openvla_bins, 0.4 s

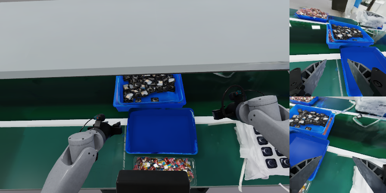R 327 60 866, -12 4 99, 97 -22 13, 82. L -136 120 904, 24 -22 95, 97 -2 -25, 56. Camera 939, -3 -60 -80

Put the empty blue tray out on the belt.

128 128 128 128 128 128 254 140 156 134 111 144 111 113
